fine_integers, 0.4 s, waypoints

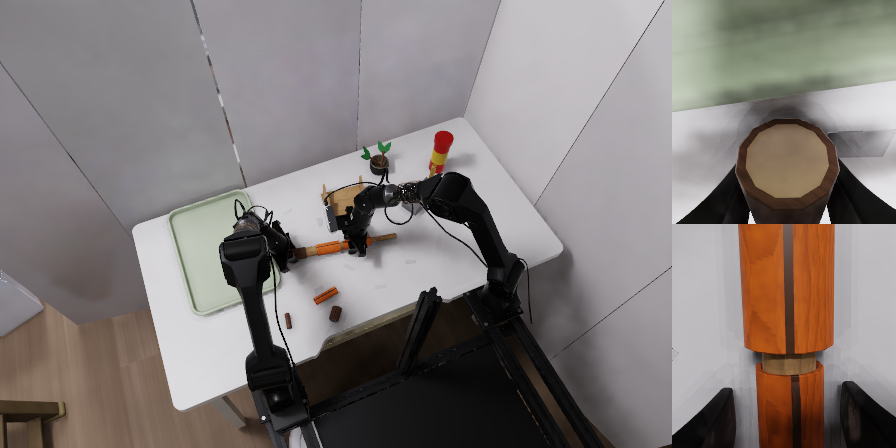R 327 -28 16, 4 22 -97, 99 -17 0, 48. L 356 140 19, -8 -45 -89, 98 -17 0, 34. Camera -333 279 1292, 49 -20 -85, -38 -92 -1
32716,-2800,1650,-22802,-19189,-2603,4778,35596,14037,1863,21397,17971,-5162,3401

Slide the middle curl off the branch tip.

32790,-2639,1749,-22776,-19212,-2664,4578,35595,14042,1843,21387,17990,-5165,2264
